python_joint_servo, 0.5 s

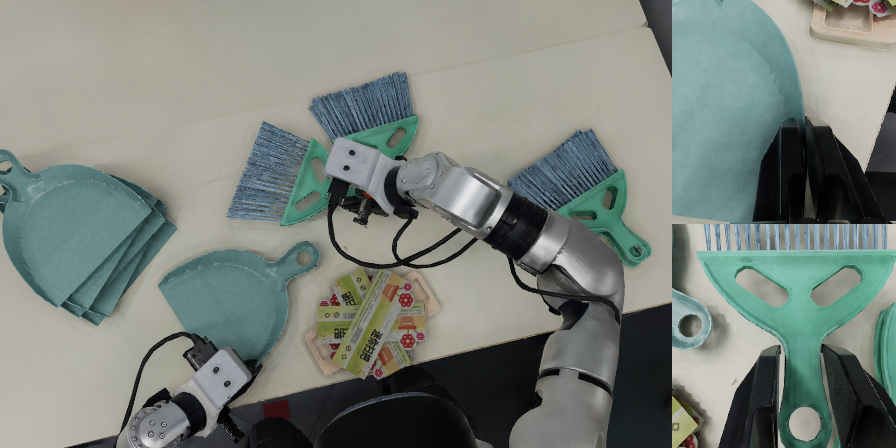R joints -73 -45 54 8 56 56 22, 362 -41 66, 31 53 -79, 85 -52 -1, 24. L joints 20 50 0 -36 -15 26 -48, 178 125 16, 34 -69 -64, -89 -45 1, 4. Camera 88 38 937, 26 -6 -96, -23 -97 0
right.servo_j([-1.271, -0.784, 0.949, 0.137, 0.973, 0.985, 0.388])
right.gripper.move(0.024)
left.servo_j([0.350, 0.866, 0.008, -0.635, -0.258, 0.449, -0.836])
left.gripper.move(0.004)

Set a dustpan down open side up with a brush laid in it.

right.servo_j([-1.368, -0.677, 1.162, 0.337, 0.720, 0.619, 0.815])
right.gripper.move(0.009)
left.servo_j([0.375, 0.859, 0.023, -0.618, -0.256, 0.433, -0.829])
left.gripper.move(0.000)
